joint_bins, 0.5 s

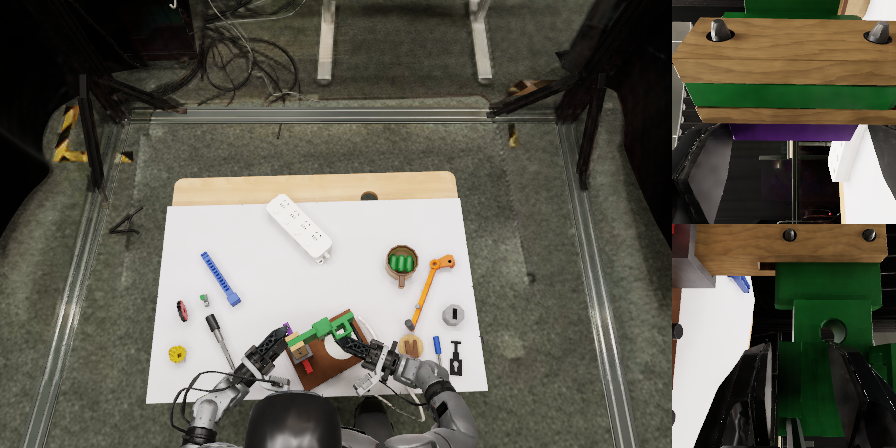R joints -19 -34 38 32 -84 -37 -54, 226 -47 138, 41 91 0, 0 0 100, 31. L joints 6 29 -7 2 81 -35 28, 243 69 158, 71 -70 -2, -3 0 -100, 75. Camera 65 -42 1196, 38 0 -92, -3 -100 -1

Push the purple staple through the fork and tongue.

172 87 109 95 157 123 138 100 131 156 144 113 107 116 77 235
